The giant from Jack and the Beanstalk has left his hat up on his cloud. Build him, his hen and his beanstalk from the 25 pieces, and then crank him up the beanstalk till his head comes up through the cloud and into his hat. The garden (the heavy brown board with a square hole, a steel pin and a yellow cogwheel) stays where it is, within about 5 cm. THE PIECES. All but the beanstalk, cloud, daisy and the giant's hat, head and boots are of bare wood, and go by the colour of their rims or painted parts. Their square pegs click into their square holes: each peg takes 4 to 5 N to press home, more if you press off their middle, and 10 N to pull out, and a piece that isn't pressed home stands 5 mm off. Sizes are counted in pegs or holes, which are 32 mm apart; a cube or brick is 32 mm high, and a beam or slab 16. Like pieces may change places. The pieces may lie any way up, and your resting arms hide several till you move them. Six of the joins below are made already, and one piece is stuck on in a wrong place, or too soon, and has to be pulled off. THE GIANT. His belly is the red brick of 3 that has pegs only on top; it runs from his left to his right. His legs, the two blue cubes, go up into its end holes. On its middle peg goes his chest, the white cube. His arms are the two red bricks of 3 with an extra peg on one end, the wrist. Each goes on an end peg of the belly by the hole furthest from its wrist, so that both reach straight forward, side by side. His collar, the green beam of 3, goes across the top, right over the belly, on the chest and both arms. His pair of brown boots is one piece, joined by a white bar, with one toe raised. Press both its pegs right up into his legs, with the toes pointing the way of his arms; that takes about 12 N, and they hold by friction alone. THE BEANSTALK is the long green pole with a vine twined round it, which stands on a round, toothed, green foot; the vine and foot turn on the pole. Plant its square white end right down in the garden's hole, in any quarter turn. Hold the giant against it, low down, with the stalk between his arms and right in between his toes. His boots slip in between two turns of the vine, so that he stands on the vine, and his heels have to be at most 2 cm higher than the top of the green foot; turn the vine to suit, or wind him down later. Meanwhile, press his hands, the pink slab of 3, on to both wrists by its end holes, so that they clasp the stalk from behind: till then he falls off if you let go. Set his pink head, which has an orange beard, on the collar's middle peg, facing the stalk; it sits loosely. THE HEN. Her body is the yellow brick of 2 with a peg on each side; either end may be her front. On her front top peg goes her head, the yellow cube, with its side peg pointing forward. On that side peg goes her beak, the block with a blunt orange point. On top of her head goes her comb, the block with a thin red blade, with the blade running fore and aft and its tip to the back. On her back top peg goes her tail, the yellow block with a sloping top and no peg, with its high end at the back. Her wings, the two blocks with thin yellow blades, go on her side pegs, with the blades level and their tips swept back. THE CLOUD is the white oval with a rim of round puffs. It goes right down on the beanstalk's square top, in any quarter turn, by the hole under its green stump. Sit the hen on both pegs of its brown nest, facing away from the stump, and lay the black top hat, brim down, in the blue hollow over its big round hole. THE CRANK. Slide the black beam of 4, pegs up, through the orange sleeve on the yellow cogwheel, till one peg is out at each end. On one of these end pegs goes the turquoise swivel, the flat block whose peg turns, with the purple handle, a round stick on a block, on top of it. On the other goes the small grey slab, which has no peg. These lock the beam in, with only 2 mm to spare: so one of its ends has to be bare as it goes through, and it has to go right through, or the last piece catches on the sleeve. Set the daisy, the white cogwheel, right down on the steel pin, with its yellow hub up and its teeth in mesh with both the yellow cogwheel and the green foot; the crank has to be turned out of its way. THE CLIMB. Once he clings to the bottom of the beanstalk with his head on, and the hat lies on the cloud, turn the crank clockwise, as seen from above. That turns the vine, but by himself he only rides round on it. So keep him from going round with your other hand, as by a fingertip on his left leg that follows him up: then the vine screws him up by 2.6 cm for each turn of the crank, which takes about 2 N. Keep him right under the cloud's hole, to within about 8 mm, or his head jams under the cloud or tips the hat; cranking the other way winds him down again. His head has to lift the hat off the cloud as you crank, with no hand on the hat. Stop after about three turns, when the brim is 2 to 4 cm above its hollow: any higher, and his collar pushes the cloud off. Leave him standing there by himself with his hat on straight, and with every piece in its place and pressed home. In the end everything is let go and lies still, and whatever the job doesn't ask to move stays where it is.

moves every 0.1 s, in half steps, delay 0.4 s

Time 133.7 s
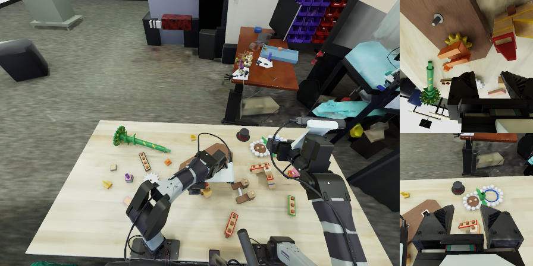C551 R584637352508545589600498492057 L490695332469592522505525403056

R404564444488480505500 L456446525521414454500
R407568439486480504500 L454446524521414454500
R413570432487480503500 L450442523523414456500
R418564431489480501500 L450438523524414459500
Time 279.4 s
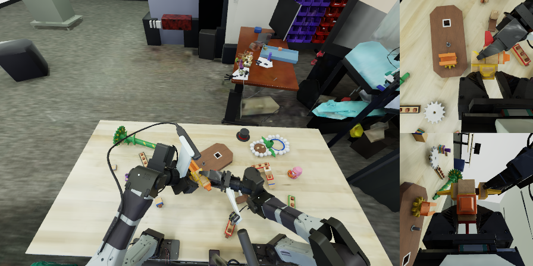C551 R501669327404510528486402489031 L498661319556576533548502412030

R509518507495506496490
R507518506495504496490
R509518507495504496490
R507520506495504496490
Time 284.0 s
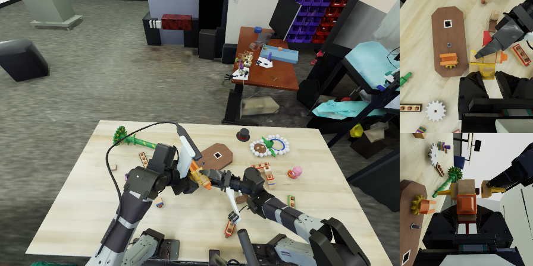C551 R502669328405510530486402489031 L498659319555576534548504413030

R501512498
R500508500
R500508500
R500508500
R500508500
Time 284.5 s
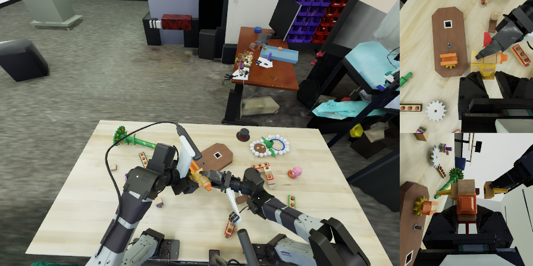C551 R502670327405511529486402490031 L498659319555576534549504413030

R500508500
R499506502
R499506502
R499504502
R499504502
R499504502
R499504502 L501502502500502500490
L501506502
L501510502498502499490
L503514503496502499490
L503512503
L504512501
L504512501
L504512501
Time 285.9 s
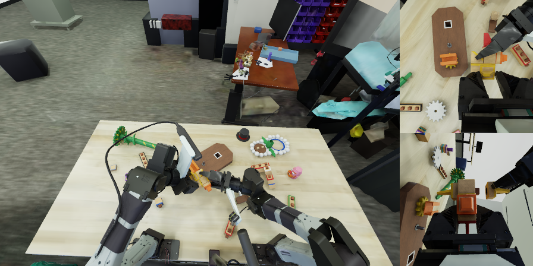C551 R502671327405512529485401491031 L498659319555576534549504413030

L504512501
L504512499
L504512501
L504512501
L506512502
L506512502
L504512501
L504512501
L504512501
L504512499
L504512501
L504512501
L504512501
L504512499
L504512501
L504512499
L504512499
L504512499
L504512499
L504512499
L504512499
L502510499
L502506499
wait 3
L500502500
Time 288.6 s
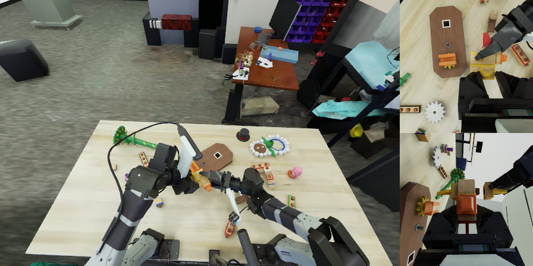C551 R502671327405512529485401491031 L498660319555577532548503412030

L500504500498500501490
L499506502
L499508504496498501490
L499508504
L497508503
L498506501
hold
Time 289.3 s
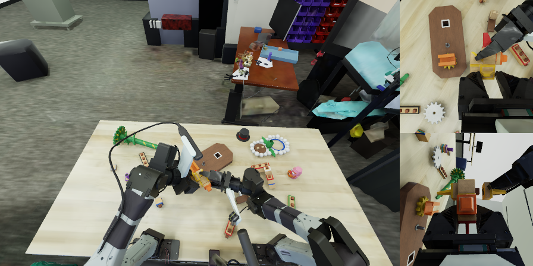C551 R502671327405512529485401491031 L499661319556577532547502412030

hold
hold
hold
hold
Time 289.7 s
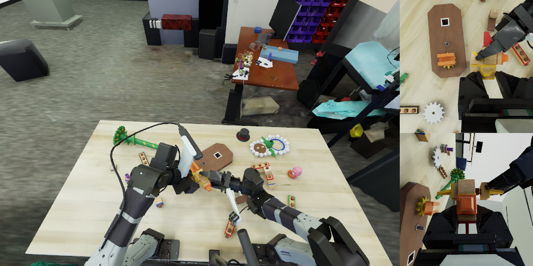C551 R502671327405512529485401491031 L498662319555577531548501412030

L498500499498500501490
L500502500
L500504500
hold
L500504500498500501490
L500506500
L500508500495500503490
L502510501495500503490
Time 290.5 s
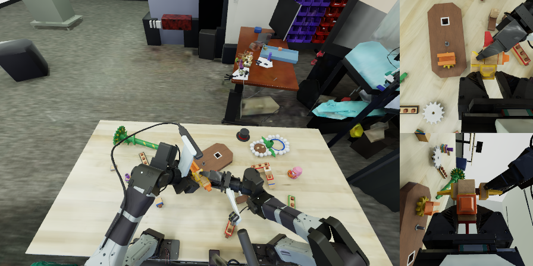C551 R502671327405512529485401491031 L498662320555578530548501412030

L502512501493500502490
R501496498 L500510500495500503490
R499494498 L501510498
R499492498 L499508496
R499492498 L499508496
R500492500 L499508498
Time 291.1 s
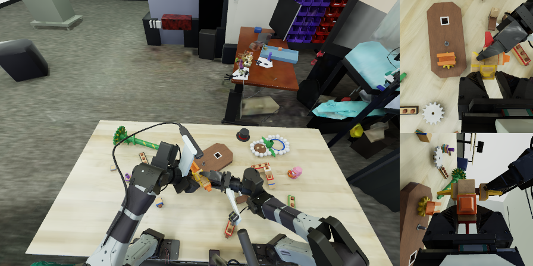C551 R502672327405513529485401492031 L499663320555578530548500412030

R500492500 L499508496
R499492498 L499508496
R499492498 L499508496
R499492498 L499508496
R500492500 L499508496
R498492499 L499508498
R500492500 L499508498
R499492498 L499506498
R499490498 L497506497
R499490498 L497506497
R500490500 L497506497
R500490500 L499506498
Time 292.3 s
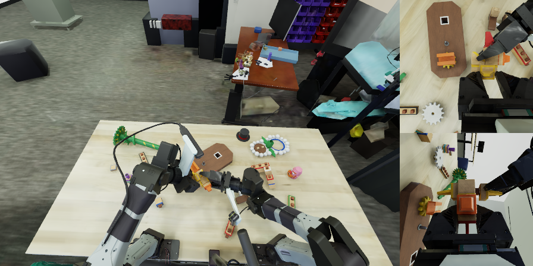C551 R502672327405513529484402493031 L499663320555579529548499412030

R498490499 L497506497
R499490498 L497506497
R499490498 L497506497
R500490500 L497506497
R500490500 L497506497
R498490499 L497506497
R499490498 L499506498
R499490498 L499506498
R500490500 L497504497
R498490499 L497504497
R498490499 L497504497
R499490498 L499496498
R500490500 L499486498500500500490
R498490499 L497478495
R499488498 L496472493
R499488498 L500466494501502496490
R500492500 L503464497504504495490
R501494498 L502472501506504493490
R501496498 L497480503508502494490
R499498498 L493484502508500494490
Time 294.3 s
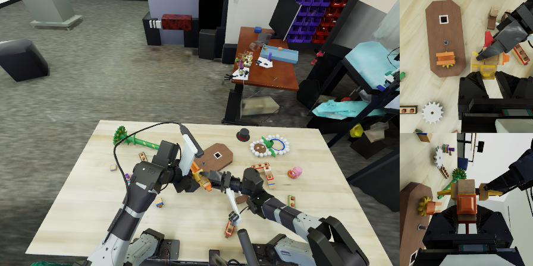C551 R502672327405513529485402492031 L499663320554579528548498412030

R499498498 L494488500507500496490
L496488499507502496490
L499484498507502496490
L501482498507502496490
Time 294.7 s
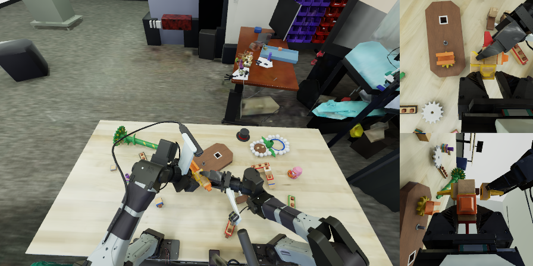C551 R502671327405512529485401491031 L498662320555579528548498412030

L501482498507502496490
L501482498507502496490
L501482498507502496490
L501482498507502496490
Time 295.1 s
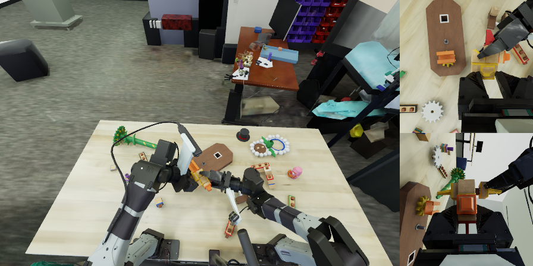C551 R502671327405512529485401491031 L497663320555579528548497412030

L501482498507502496490
L501484498507502496490
L502488499505502497490
L502492501
L501496502
L501496502
L501496502
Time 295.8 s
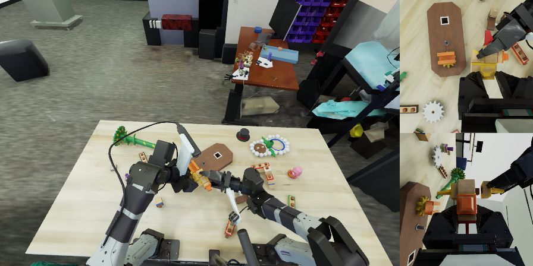C551 R502671327405512529485401491031 L497661320556578529548499412030

L501496502
L501496502
L501496502
L501496504
L501496502
L501496502
L501496504
L501496504
L501496502
L501496504
L501496504
L501500504
L503502505498500499490
L502504507
L502508507496500501490
L502506507
L502506507
L501502504
hold
L501500504
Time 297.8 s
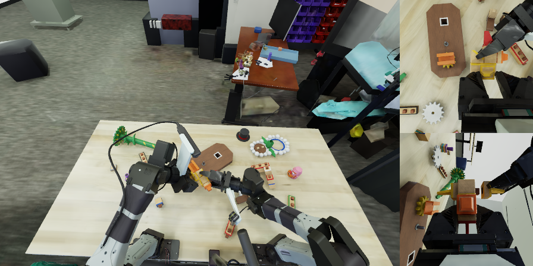C551 R502671327405512529485401491031 L498661320556578528547498412030

L501500504
hold
L501500504
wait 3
L501496502
L499496502
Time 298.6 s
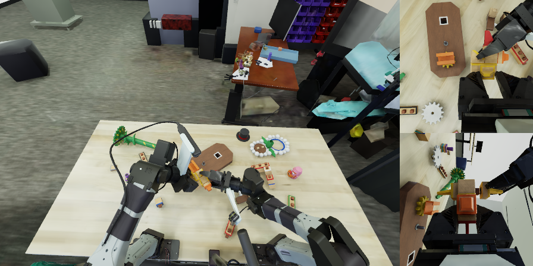C551 R502671327405512529485402491031 L498662320556578528547497412030

hold
hold
hold
L500500500504500501490
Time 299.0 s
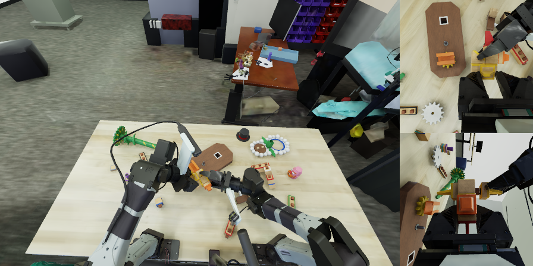C551 R502671327405512529485402491031 L498662320556578527547497412030

L500500500506498500490
L500500500508498500490
L498500499510498501490
L497506497508498502490
L497510497
L496514499
L496514499
L497514497
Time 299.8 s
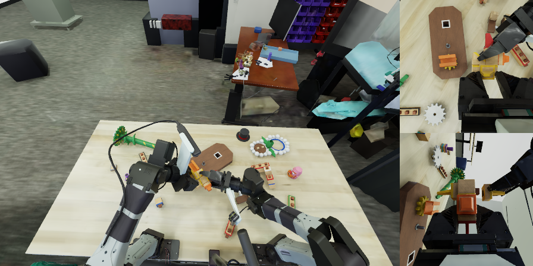C551 R502671327405512529485401491031 L498660321557576530547500412030

L497514497
L497514497
L497514497
L497514497
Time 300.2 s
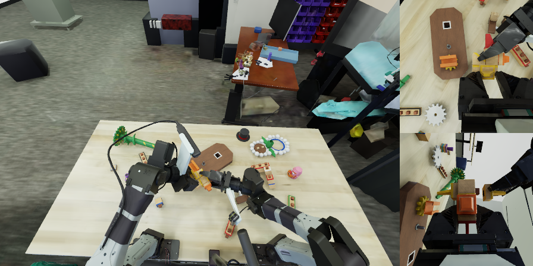C551 R502671327405512529485401491031 L498660321557576531547501412030

L497510497
L496504499
hold
hold
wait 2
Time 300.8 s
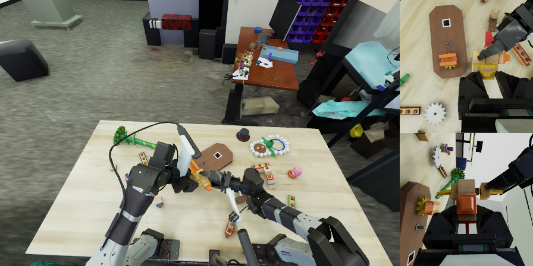C551 R502671327405512529485401491031 L498662321556577531547502412030

hold
L502500499
hold
hold
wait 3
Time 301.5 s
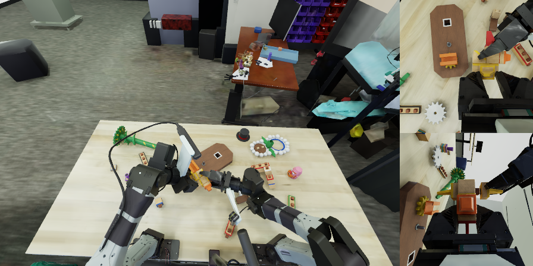C551 R502671327405512529485401491031 L498662321555577532548502412030

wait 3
L501502498
hold
L500504500498500501490
L501504502
L501506502496500501490
L501508502
L501510504
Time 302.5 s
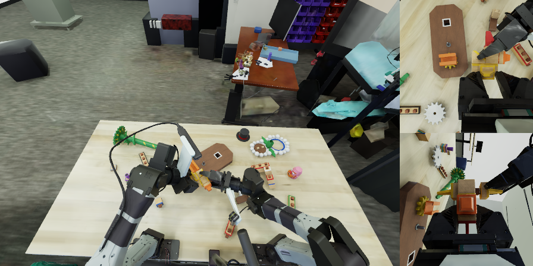C551 R502671327405512529485402491031 L498662320555577532548502412030

L503514505493500502490
L503514505493502502490
L503514505493502502490
L501512502493500502490
L499508502
L499506502
L499508502
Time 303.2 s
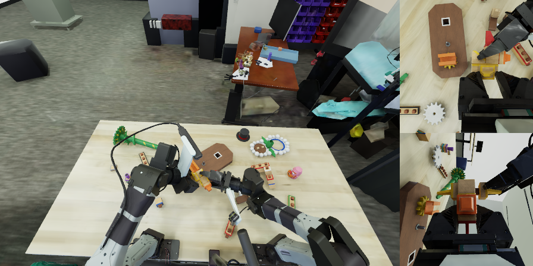C551 R502671327405512529485402491031 L498663320555577531547501412030

L499508502
L499506502
L499506502
L499506502
L499506502
L499506502
L499504502
hold
R500496500
R500494500
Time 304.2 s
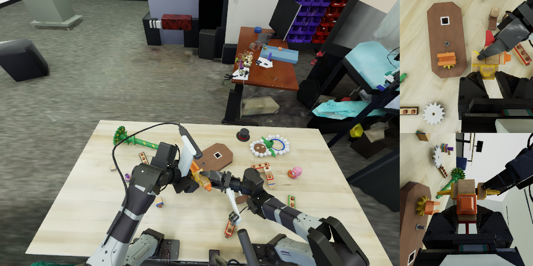C551 R502671327405512529485402491031 L498664321555578529547500412030

R500494500
R500494500
R500494500
R498494499
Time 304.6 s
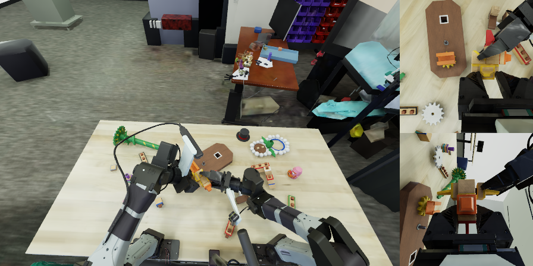C551 R502672327405512529485402492031 L498664321555579528547499412030

R498494499
R498494499
R500494500
R500494500
R500496500
R498496499
R498496499
R500496500
R500496500
R498480499507500504490 L499512498
R496462499512498508490 L496526493499498502490
R494444498518496511490 L493534488496498505490
R495430496523496515490 L488540484492496508490
R493422496525496515490 L486544484487496511490
R493412496528496518490 L485548481484496512490
R493406496530494519490 L483550479482496512490
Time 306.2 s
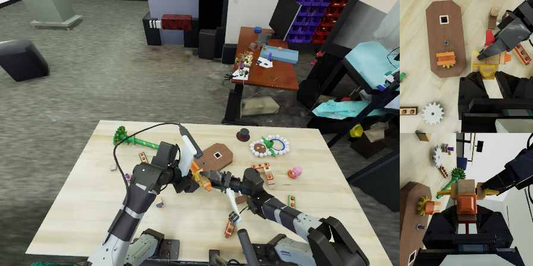C551 R502671327405512529485402492031 L498664320555578529547500412030

R493402494532494519490 L481552478480496511490
R493400494531494521490 L480554476480496513490
R493400494532494519490 L482554476480496513490
R493394494533494522490 L482558474478498512490
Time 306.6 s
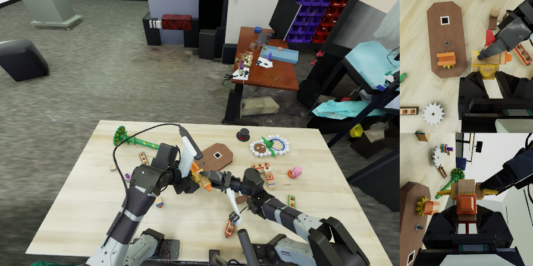C551 R502671327405511529486401491031 L499664320555578530548501412030

R491388493535494522490 L480560474477496514490
R491382493537494523490 L479564471475496514490
R491380493539494523490 L479564471475496514490
R491380493539494523490 L479564471475496514490
R491380493539494523490 L479564471475496514490
R491380493539494523490 L479564471475496514490
R491380493539494523490 L479564471475496514490
R491382493537494523490 L481564472475498516490
R491386493537494523490 L481566472473498515490
R493390494535494522490 L479568471471496515490
R494396492535494522490 L480570469471496515490
R494396492533494522490 L480570467471496515490
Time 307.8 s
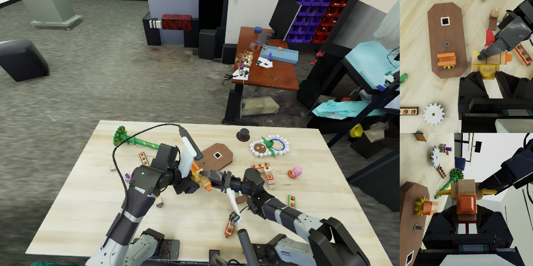C551 R502670327405511529486401490031 L499664320555577531547502412030

R494396492535494522490 L480570467471498515490
R494396492535494522490 L480570469471496515490
R492396492533494522490 L480570469471496515490
R494398492533494522490 L482570468471498515490
R497442497520496512490 L490534485485498508490
R500486500505500504490 L501498498500500500490
R500486500505500504490 L498498499
R498490499505498504490 L498508499
R498496499 L498514499493498502521
L498516499493498502521
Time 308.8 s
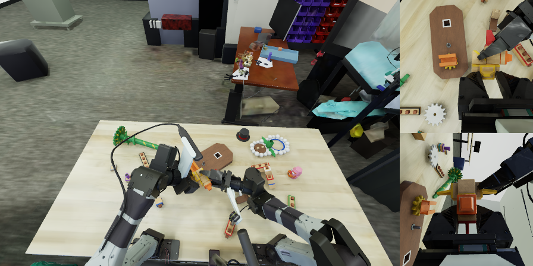C551 R502668327405510529487402489031 L498662320555576533547503412030

L498520493491500504525
R501522504 L497522487489502503508
R501524504495502496490 L491522473484504504500
R501524504495502496490 L487520459480504505500
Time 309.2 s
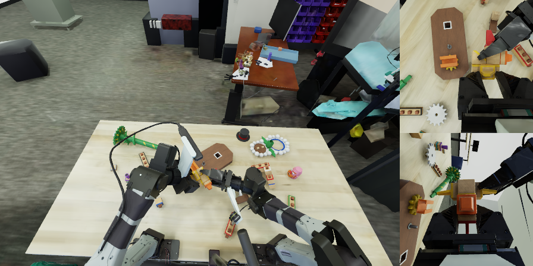C551 R502665327405507529488402486031 L499661321556576534547504412040

R501524504495502496490 L475502462482502503500
R502528509493504496490 L467484468487500503500
R504532514491508495490 L467476478493498502500
R506550516486510492490 L479470488499502498500
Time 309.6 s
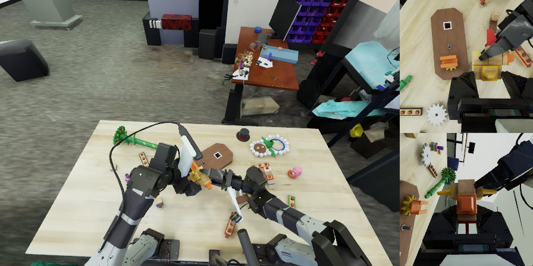C551 R502664327404505527490402484031 L499661320556576533547504412057

R506564514480510488490 L491486487
R506574516477510487490 L499498489497504497500
R506578516475510485490 L502502492
R506578516475510485490 L502502492
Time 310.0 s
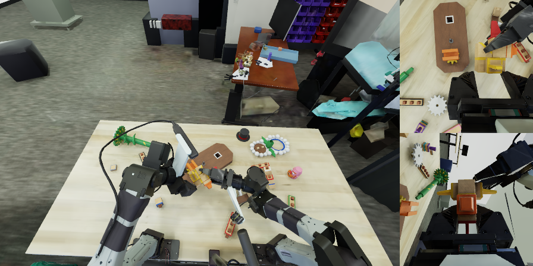C551 R501659326403500525494403477031 L493657319553578534550504413057

R506578516475510485490 L502502492
R506578516475510485490 L504502493
R506578516475510485490 L504502493
R506576514475508485490 L504502493
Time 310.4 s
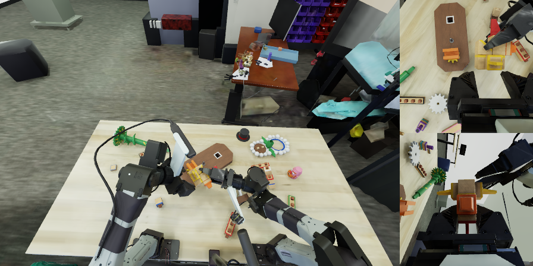C551 R501658326403499525495403476031 L492655318553578533549503413057

R505572512477508487490 L504502493
R504562507480506488490 L504502493
R505554505484504491490 L504502493
R503550503486504492490 L504502493
R503548503486502492490 L504502495
R503546503486502492490 L504502495
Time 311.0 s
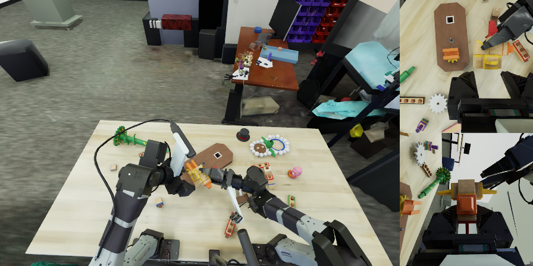C551 R501661327404502527492402480031 L492655318553578533549503413057

R504546501486502492490 L501502496
R503544503488502492490
R503544503488504492490
R503544503488502492490
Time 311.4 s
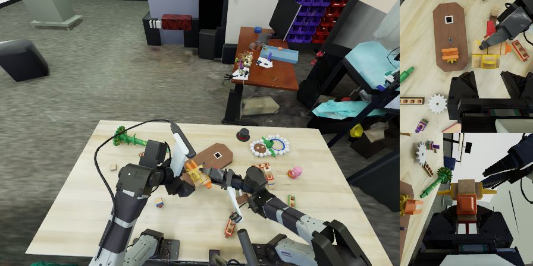C551 R501661327404503527492402481031 L493655318554578533548503413057

R503544503488502492490
R504544501488502492490
R503542503488502492490
R503542503488502492490
R503542503488502492490
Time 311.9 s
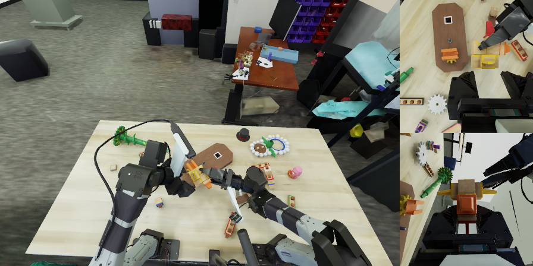C551 R501662327404503528492402481031 L493655317554578532548503412057

R503542503488504492490
R503542503488504492490
R504540501490502493490
R504536501489502495490
R502534501491502495490
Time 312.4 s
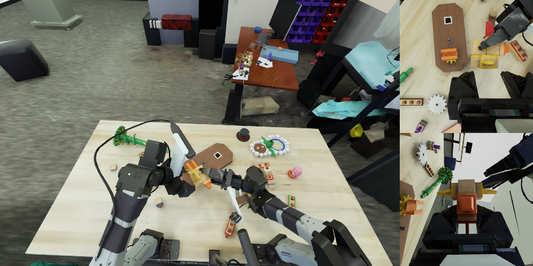C551 R501662327404503528491402482031 L493655317555577532548502412057

R504532501491502495490
R502530501491502495490
R501508519495506496490 L493488502500498500500
R502488538499510498490 L484476504502494501500
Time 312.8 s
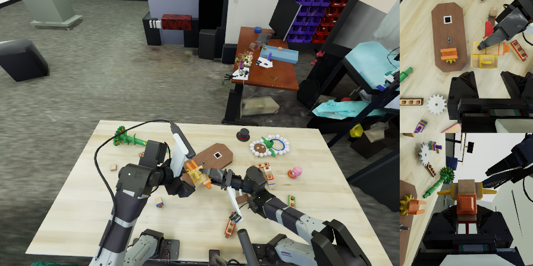C551 R501663327404505528490402483031 L493656317555577532548502412057

R517520596482534484490 L452448545511468505500
R535552649466556472490 L428420586520446510500
R549574674458566465490 L418392622532428505500
R563586675454568462490 L417378641535420500500
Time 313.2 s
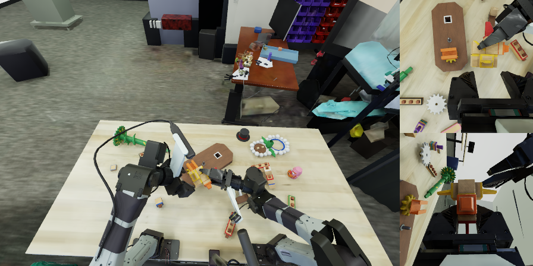C551 R501664328404505529490402484031 L492656317554578532549502413057

R574588658457564461490 L416370651545416488500
R582582645459562461490 L412362658555414480500
R598580633459560460490 L406392642556414472500
R609582624458560457490 L404414627557416468500
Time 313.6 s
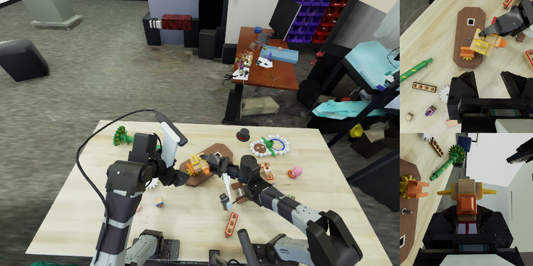C551 R504665347414518548479402498031 L484644327544575550567510426057

R623586609457562453490 L412460598545424467500
R633588595458560451490 L420486571536434467500
R647590576456560448490 L438488549531450471500
R659590561453560445490 L453482535525462476500
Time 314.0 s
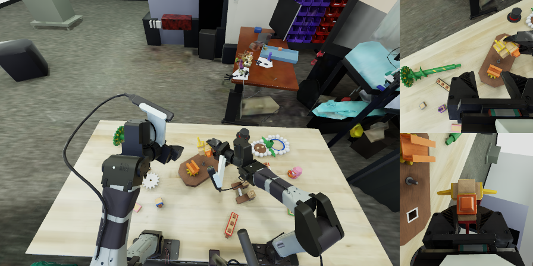C551 R513673371436540565465409522031 L473630346525559577590516459057

R671584542452560441490 L470466527523474486500
R678578525453558439490 L480458521521482491500
R686570502452556435490 L483458518519486497500
R691562485448554434490 L486464515517488499500
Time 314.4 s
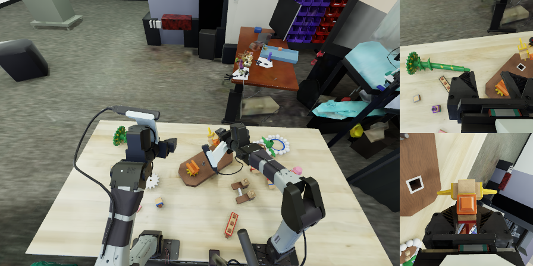C551 R530680389467561572457422546031 L464637354510551585599505486057

R694550467447552429490 L486468513515490500500
R696540451445550429490 L488470513513490499500
R693528436446546427490 L488470513513490499500
R686518430445542429490 L488470513513492499500
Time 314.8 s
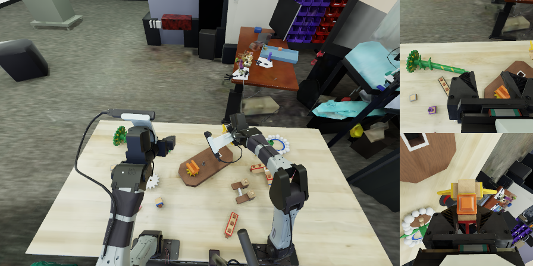C551 R553686399504576565455444569031 L462636355507548588600501491057

R661516443457536440490 L488470513513492499500
R640514460466532449490 L488470513513492499500
R606530463471524463490 L488470513513492499500
R577544463474518474490 L488470513513492499500
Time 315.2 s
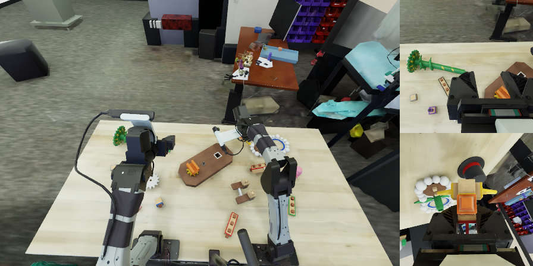C551 R578688401540579547460469586031 L462636355507547588600501492057

R550550454472510482490 L488470513513492499500
R534548453471506484490 L489474511512492501500
R526540459475504487490 L492480508508494500500
R524520467482504489490 L495486505506496500500
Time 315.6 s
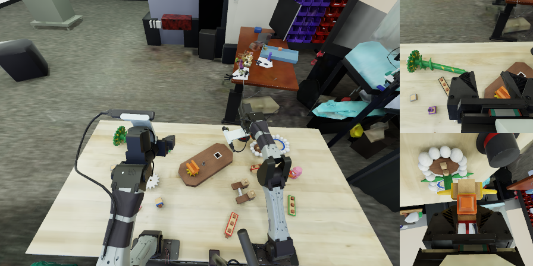C551 R595688400560573533468483593031 L462635355506547588600501492057

R523514471484504489490 L498492501
R523514471484504489490 L498494501
R521510470484504489490 L498496499
R521510470485504487490
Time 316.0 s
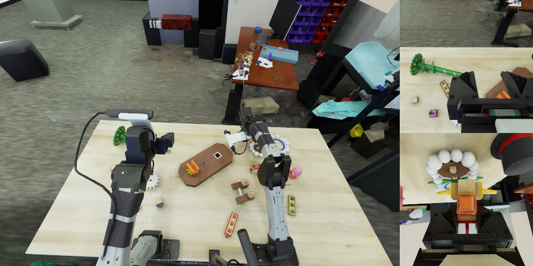C551 R598693398562573528470490595031 L461633357504543590600501495057

R521510470485504487490
R523510471484504489490
R523510471484504489490
R523510471484504489490
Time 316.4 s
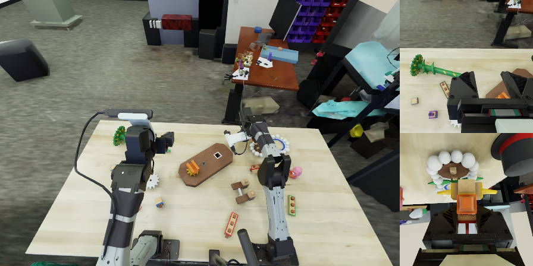C551 R598694398562573527470490595031 L461632357504542591600501495057

R521510470484504489490
R521510470484504489490
R520510472484504489490
R520510472484504489490
R520510472486504490490
R520512472484504489490
R520512472484504489490
R521512470484504489490
R522512473484504489490
